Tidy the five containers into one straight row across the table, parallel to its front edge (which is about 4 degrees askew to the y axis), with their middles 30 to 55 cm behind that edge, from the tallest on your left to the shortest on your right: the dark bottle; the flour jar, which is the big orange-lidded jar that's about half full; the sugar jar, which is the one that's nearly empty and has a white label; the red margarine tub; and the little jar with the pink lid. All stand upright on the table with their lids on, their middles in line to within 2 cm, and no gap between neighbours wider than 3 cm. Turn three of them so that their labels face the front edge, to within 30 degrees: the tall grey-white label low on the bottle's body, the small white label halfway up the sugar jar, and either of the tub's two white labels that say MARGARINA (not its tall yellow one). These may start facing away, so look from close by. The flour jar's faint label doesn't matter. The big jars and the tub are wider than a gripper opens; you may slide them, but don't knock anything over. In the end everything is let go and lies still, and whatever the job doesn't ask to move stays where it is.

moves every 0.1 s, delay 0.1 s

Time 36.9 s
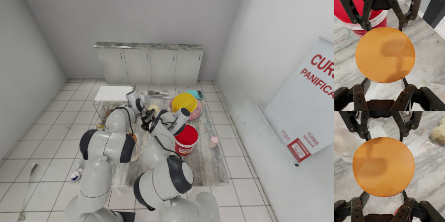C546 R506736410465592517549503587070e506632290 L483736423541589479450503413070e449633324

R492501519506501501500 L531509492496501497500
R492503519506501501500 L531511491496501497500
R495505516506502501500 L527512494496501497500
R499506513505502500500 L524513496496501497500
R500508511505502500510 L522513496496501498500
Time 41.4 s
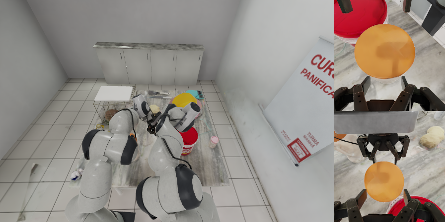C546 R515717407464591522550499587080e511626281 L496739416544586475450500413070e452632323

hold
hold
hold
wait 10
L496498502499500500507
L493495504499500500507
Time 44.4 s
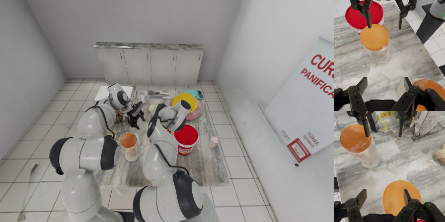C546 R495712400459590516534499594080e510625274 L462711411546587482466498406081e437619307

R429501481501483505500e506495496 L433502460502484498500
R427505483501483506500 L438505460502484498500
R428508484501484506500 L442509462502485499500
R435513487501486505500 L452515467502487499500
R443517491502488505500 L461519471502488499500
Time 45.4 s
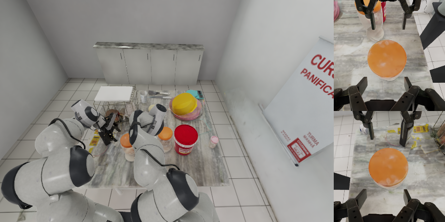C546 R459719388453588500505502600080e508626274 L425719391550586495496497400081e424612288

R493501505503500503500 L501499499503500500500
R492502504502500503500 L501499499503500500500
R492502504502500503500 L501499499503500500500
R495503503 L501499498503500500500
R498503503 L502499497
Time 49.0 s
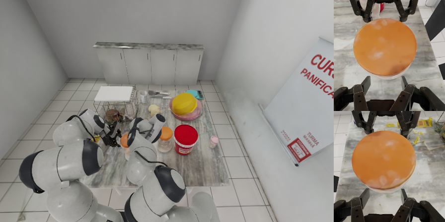C546 R456738389450587502504500600070e500634279 L426739391548588495493498400070e427615297

R485498502 L516495496501497497500
R482498503 L519494496501497497500
R478497503 L522493495501496497500
R472497504 L528493494501496497500
R467496503 L534492493501496497500
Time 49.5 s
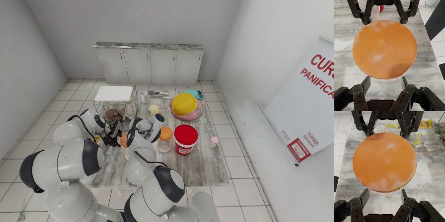C546 R455738389451587503504499600070e500634279 L427739392547588495492499400070e427615297

R467491502 L534487493501496496500
R468485499 L534481491500497496500
R468473497498501502500 L534469489499497495500
R469461496497501502500 L535457488499497495500
R469450496497500502500 L535446488499498494500
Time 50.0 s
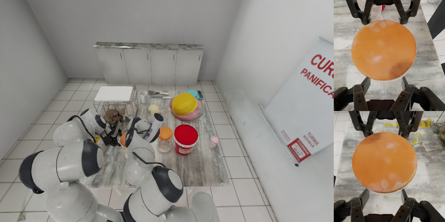C546 R454738391452588504504498600070e499635279 L427738393545589497494500400070e427614296

R468441495497500503500 L535439487499498494500
R468448493497500504500 L535448486499499493500
R468459491497501505500 L535460484498500492500
R469469489496501505500 L536472483497500492500
R468475488496500506500 L535480482496501492500
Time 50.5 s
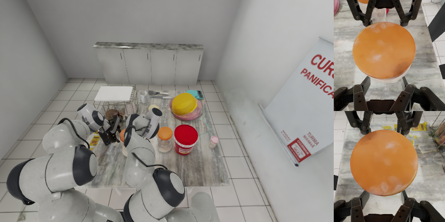C546 R454729393454589505504496600070e500634277 L427727394544590501496503400070e426613289

R469476488496500506500 L535482482496501493500
R469476488496500506500 L535482482496501493500
R469476488496500506500 L535482482496501493500
R469475489496500506500 L535482482496501493500
R474471495496500504500 L541481489497501492500
R480466501497500503500 L547480495497501491500
R490462512497500500500 L556478506497501489500
R497459522497500499500 L564477516497501488500
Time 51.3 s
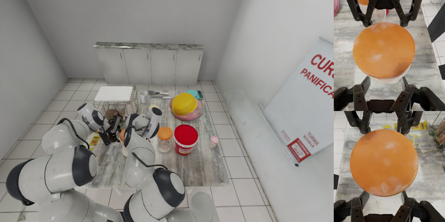C546 R455728393456590505504496600070e500634277 L428726395545589500496502400070e426613290

R494462520497501500500 L560480514497501488500
R496467524497501499500 L563484518497501488500
R495473524497501498500 L562487518496501488500
R493476523497501497500 L560488517496501489500
R489483522497501498500 L556492516496501489500
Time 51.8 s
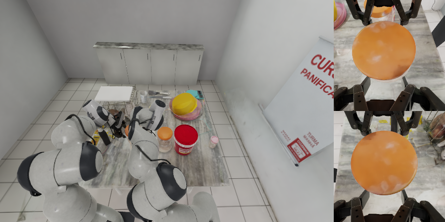C546 R465723402461592504503497600070e501634283 L437724403550587501497503400070e428614295

R486487519498501498500 L552494513496501490500
R483490515 L549494509497501490500
R480489511498501499500 L547492505497501490500
R477489508 L544491502498502490500
R475489505 L541491499498502491500
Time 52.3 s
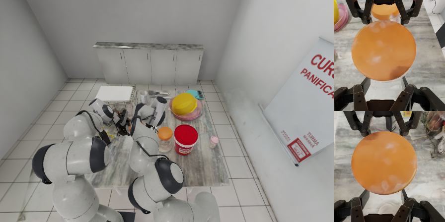C546 R470725408465594504504498600070e500638289 L442728410552586500497502400070e431617303

R474490504 L540491498498502491500
R473489503 L540490497498502491500
R472489502 L539490496499502491500
R472489502499500503500 L538489496499502491500
R471487502499500503500 L537487496499501491500
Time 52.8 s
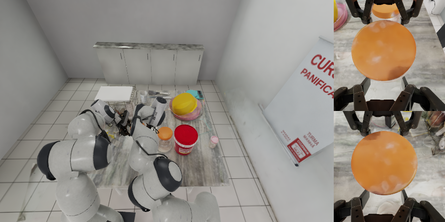C546 R471727409467594503504499600070e499640291 L444731411552585499497501400070e432618306

R470485502500500503500 L536485496500501491500
R470483502500500504500 L536483496500501492500
R470482502500500504500 L536482496500501492500
R470482502500500504500 L536482496500501492500
R470482502500500504500 L536482496500501492500
R470482502500500504500 L536482496500501492500
R470482502500500504500 L536482496500501492500
R470486502500500504500 L537485496500501492500
R471490501501500504500 L537488495501501492500
R472494501501500504500 L538492495501501492500
R473498500502500504500 L539495494502501492500
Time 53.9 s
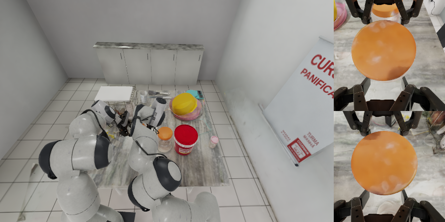C546 R472729409468595502504499600070e498640291 L444732411553585499497500400070e432619307

R473500500502500504500 L539498493502501492500
R472502499502500505500 L538500493501501492500
R470500499501500506500 L537498492501501492500
R469497499501499506500 L535495492501501492500
R469495500501499506500 L535493493501501492500
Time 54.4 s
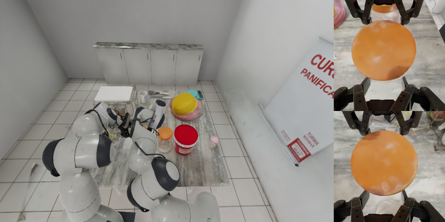C546 R473734409470595503505498600070e497642291 L445737411553585499496501400070e433620309

R468494500501499507500 L534491493501500492500
R468494501501499507500 L534491493501500492500
R468495500501499507500 L534493493500500492500
R467497500501499507500 L534496493500501492500
R467499499501499506500 L533498492500501493500
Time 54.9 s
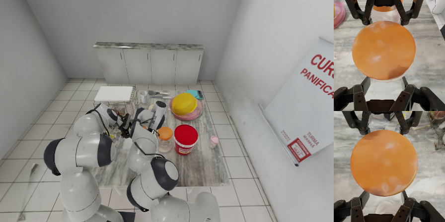C546 R473736410470595504505498600070e497642292 L446739411554584500496502400070e433620310

R471499499501499506500 L527500492500501493500
R476500498501499506500 L520501492500501493500
R479502497501499506510 L516504492500500494500
R482505497501499506510 L512506492499500494500
R488502496500499505510 L503502493498500495500
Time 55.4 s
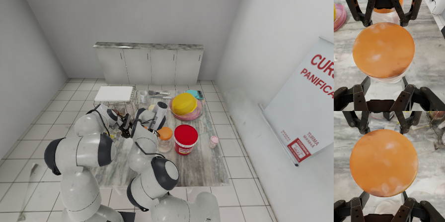C546 R474737410468595504505497600075e497642292 L447739412555583500495503400070e433620310

R496498496499499504500 L492498495497500495500
R503493495498498503500 L490494496496500496500
R509489495498499503500 L489491499497500496500
R507473495498499503500 L494491501498500498500
R504458494498499503500 L499494501
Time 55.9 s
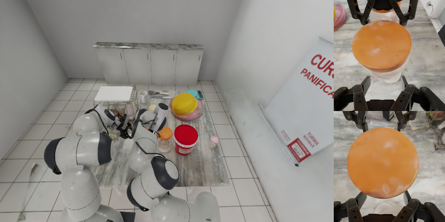C546 R475738410467594505505496600080e497642292 L444739410558582498496501400070e432621311

R499445493498498503500 L502496499
R496451491498498502500 L503497498
R495450490498498501500 L506498497
R496452489497500500500 L509498497
R498463489497500499500 L508498497
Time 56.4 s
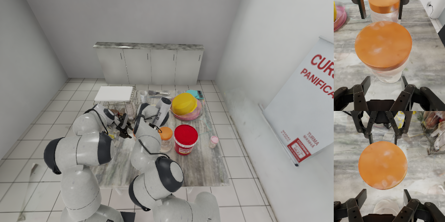C546 R475725411464593506504495600080e500638291 L444738411558581498495501400070e432621311

R500474490496501499500 L514498497
R503485491496501499500 L518498497
R506491491496501499500 L523498497
R509492491496501499500 L526497497
R509492491497501499500 L521497496498498499500
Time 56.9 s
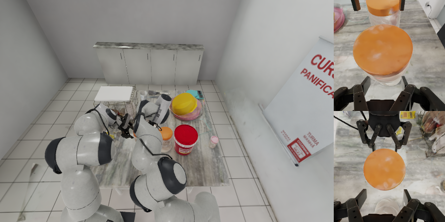C546 R475719411463593506503495600080e502636289 L448738411558581497493501400070e432621311

R510492491497501499500 L522497495498497499500
R510492491497501499500 L521497495498497499500
R509493490496500499500 L521497495499497499500
R507493490496500499500 L519497495499497499500
R507493490497500500500 L518497495499497499500
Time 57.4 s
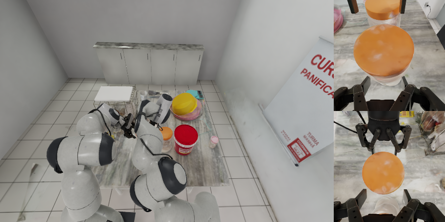C546 R477719411464593506504495600080e502636289 L452739411558582496492501400070e434621311

R508493490497500500500 L518497494499496499500
R508492490497500500500 L519496494499496499500
R508492490497500500500 L520496494499496498500
R507492490497499500500 L519496493499496498500
R506492490497499500500 L516496493499496498500
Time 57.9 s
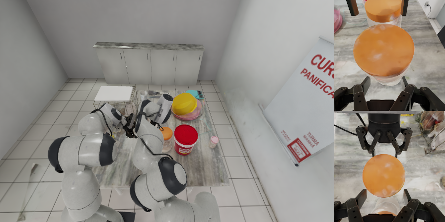C546 R478719411464593506505496600080e502636289 L455739411557582496492501400070e434621311

R505493490497499500500 L513496493499496498500
R504493490497499500500 L511496493499496498500
R504493490497499500500 L511496493499496498500
R504492490497499500500 L511496493499496498500
R503492491 L510496493499496498500
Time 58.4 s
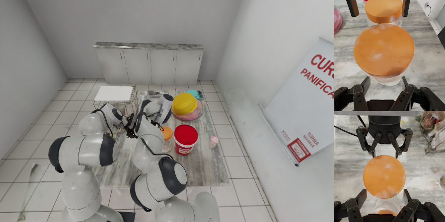C546 R479719410465593505505496600080e502635289 L457739411558582496493500400070e435621311

R501494493 L507495494
R499497495 L503495495
R498500497 L500496497
R497502499 L498497499
R497504500 L497497501
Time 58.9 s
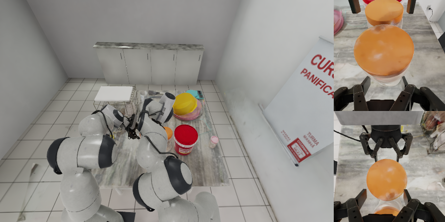C546 R480716408463593503504498600080e505632289 L460738409559581497496499400070e435620309

R499504501 L498498501
R501503503 L498499501
R502502504 L498500501
R503501504 L498501501
R503501505
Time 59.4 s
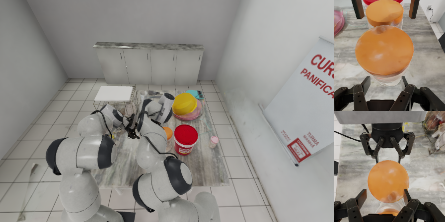C546 R479717407463593502504499600080e505632289 L459738410559581498497500400070e435620309

R503501504
R502501504
R502502503
R502502502
R502501502
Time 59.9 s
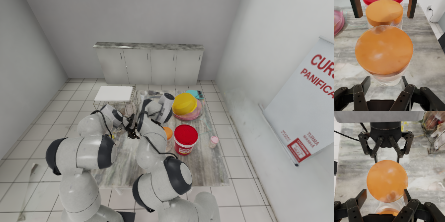C546 R480717408464593503504498600080e505632289 L459737409559581497497499400070e435620309

R501500502
hold
R500499502
R500498501
R499498501
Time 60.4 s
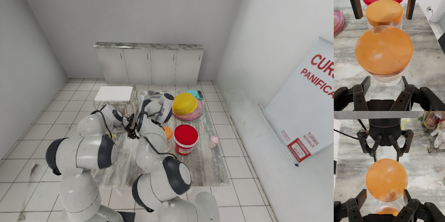C546 R480717408465593503504498600080e505633289 L459737409559581497496499400070e435620309

R499498501
R498499501
R498499500
hold
hold
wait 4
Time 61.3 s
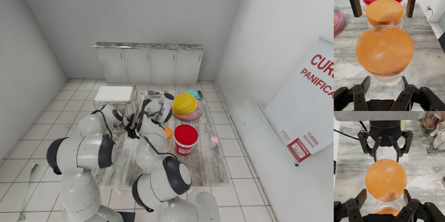C546 R480717409465593504504498600080e505633289 L459738410559581497496500400070e435620309

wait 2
L496496500500500500507
L492494500500500500507
L489492500500500500511
L489492499
R500497501 L491480498
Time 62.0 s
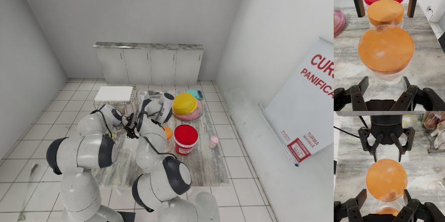C546 R480717408465593503504498600080e505633289 L458737410559580497496500400079e435620309

R500494501 L494468497
R502490500 L496450497
R504487499500502499500 L497435496500498501500
R515486495500507498500 L492434495500492503500
R525487490499512496500 L487439495500488504500
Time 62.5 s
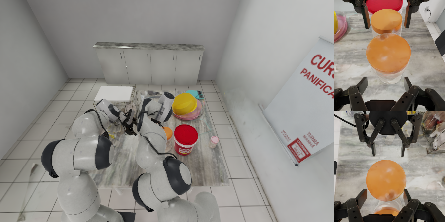C546 R480715409464593504505498600080e505633288 L456725412559581497495500400081e433618306

R543491481498520493500 L479457494499481505500
R557497473497526491500 L473474493499476506500
R567503468496531489500 L468489493498471507500
R572507467496534488500 L466498492498468508500
R574510469495536487500 L466500491498467508500
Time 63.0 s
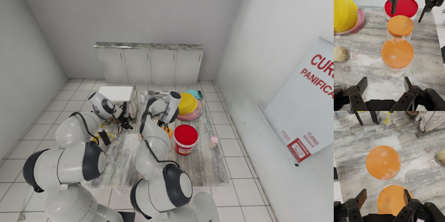C546 R496710405472595509532500595080e504631281 L447712414552585509519499402081e430614295

R575511470494536486500 L467498490498467508500
R574512471493536487500 L467496490498467508495
R573512471492536487500 L467495491497467507495
R571511471490536489500 L468495492497467507494
R570511473489537490500e492510507 L468495493497467507500
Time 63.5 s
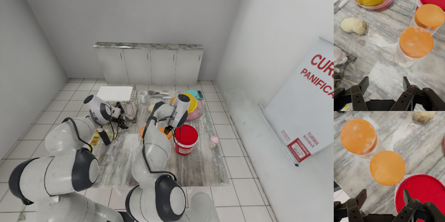C546 R520710399488599512571500571080e499634276 L433713415536591522556498417076e428612287

R570510477488537491500e497508517 L469495494497467506500
R570510480487537492500 L469495495496468506500
R569509484486536494500 L469495495496468505500
R567507488486536495500 L468494496496468505500
R565507494486536496505 L469493498496468504500
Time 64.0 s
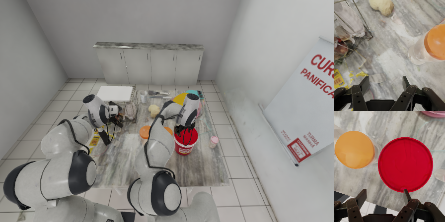C546 R543710395499600502595501531080e499637283 L419714414518595525584498445075e427612285

R563507497486535497505 L469492500496467504500
R563507501485535498505 L468492502495467503500
R563506504485535499500 L468493503494468503500
R563505508485535500500 L467495504493468502495
R564503511486535501500 L467497507492468502495
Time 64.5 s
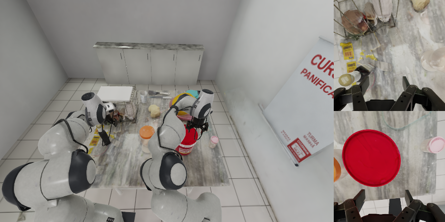C546 R564712397496599488599502485085e507639303 L406713413505598522598499482075e426612286

R565501514487534503500e563506557 L467499508491468502494
R566499517488534504500e570510555 L466500509491468501500
R566498521489534505500 L465500510492468501500
R566496525490535506500 L464499511492467500500
R566496529492534507500 L464499510492468500500
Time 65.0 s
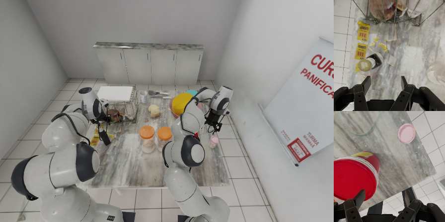C546 R588713403483596476581500442085e529643324 L394713413500599511598498522069e426614293

R567497531493533507500 L465498510492468499500
R560505529494528506500 L470499510494472499500
R550511524497523503500 L476500510495475498500
R532509518498515500500 L487501510497483498500
R517504512499507496500e510538517 L496500509499490498500
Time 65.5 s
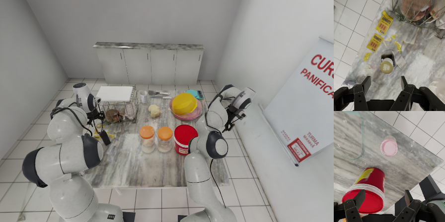C546 R610717412462590480552503414085e559654338 L381713413498600501585501553069e424617303

R506496508499502494500e498525511 L502499508500494498500
R504490507500500494500 L505497506501496498500
R505486505502500495500 L505497505501496498500
R505481505504502497500 L505497504501497499500
R505479504505502498500 L504498503
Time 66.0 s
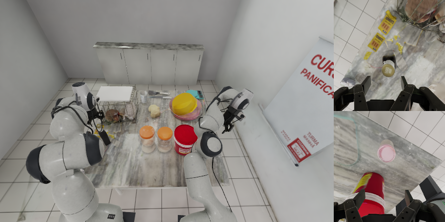C546 R611722414464590476550497414085e561665342 L380713414499600499582501558069e424618306

R504480503505502499500 L503499502
R500486503504502501500 L503500502
R497493502503501502500 L502500501
R496499501
R497504500
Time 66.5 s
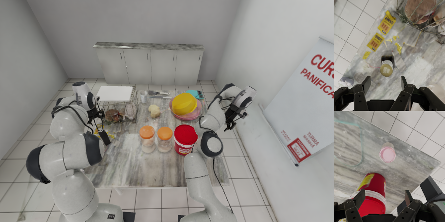C546 R613716415466592481549500413085e561663342 L381713415499600500581500559069e424618306

R497505500
R497505501
R499502501
hold
R502499501
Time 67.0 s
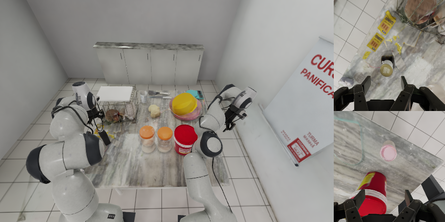C546 R612717414464591481548501412085e561663342 L380713415500600500581500559069e424618306

R503499501
R502499501
hold
hold
hold
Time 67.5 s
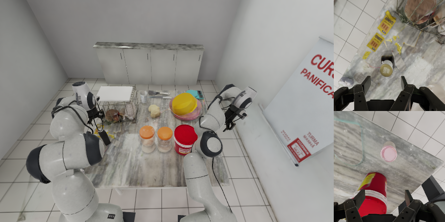C546 R612717415464592482548501412085e561664342 L381713415500600500581500559069e424619306

hold
R505516500498501500500 L498502500500499500500
R508533502497502501500 L497505500500497499500
R508551501497502501500 L497507500
R507565500496502501500 L498509501
R506573499496501500500 L499509501
R505576498497500499500 L500509502
R505569498 L501509503
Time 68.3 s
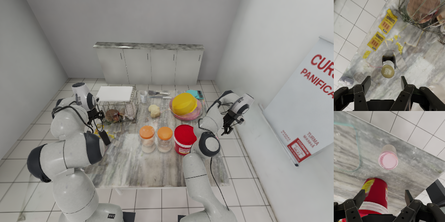C546 R613733416462591481545500411085e560670344 L380715414500600499580501560069e424619307

R503561498 L501508503
R502546498 L500507503
R502534498 L500506503
R502520498 L500504502
R502511499 L501503502
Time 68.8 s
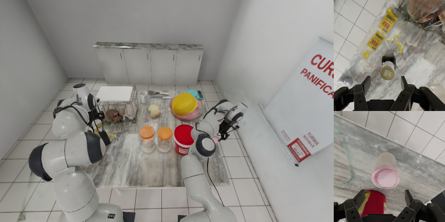C546 R614752415463591480545498411085e558679346 L380717415500600498580501560069e424620308

R501506499 L501502502
R501505499 L501502502
R501505499 L501502502
R501505499 L501503500
R501505498 L501503499
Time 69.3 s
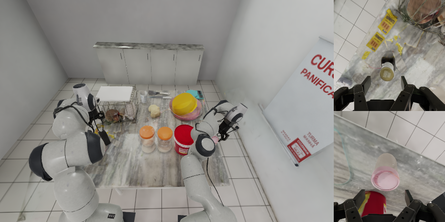C546 R614753415462591480545499411085e558679346 L379717415500600499580500561069e424620308

R502504498 L501502497
R502503498 L501501497
R502502499 L501499498
L501498498
L501497498
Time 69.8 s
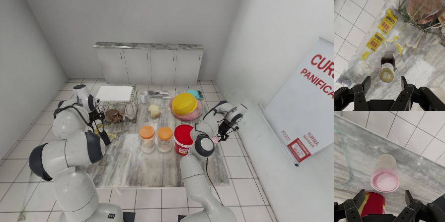C546 R614755415463591480546499411085e557680346 L379718415500600500579500561069e424620308

L501497498
L501497498
L501497498
L501498498
L501499498
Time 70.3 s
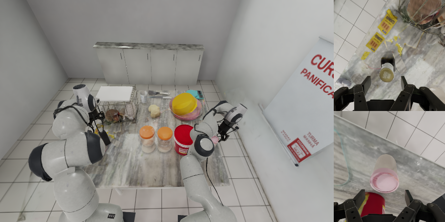C546 R615755415464591480546499411085e557681346 L379718415500600500579500561069e424620308

hold
hold
hold
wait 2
R498507501500507501500 L500508503
R496515503500513502500 L499515504
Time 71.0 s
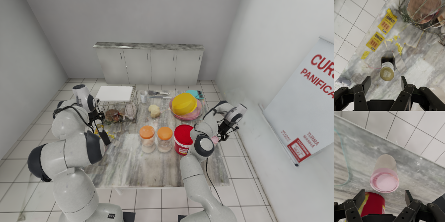C546 R615755415464591480546499411085e557681346 L380718415501600500579499561069e424619307

R496524504500519502500 L499525505
R497532504500522501500 L498533506
R498536504500520499500 L498538506
R498537503499517499500 L497541507
R496528502499512499500 L497532507
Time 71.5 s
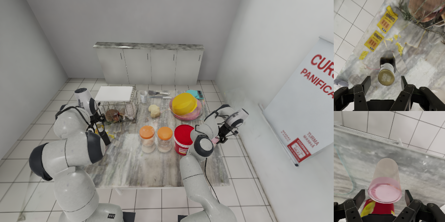C546 R615763416458590488529501404085e556683346 L380725414501600500579499562069e424620308

R496519502499508499500 L497523507
R496509502499505499465 L496513507500502501460
R496504503499504499465 L496507507500502500460
R496502504500504499465 L496505506500502500460
R496502503500504499480 L496505506500502500465
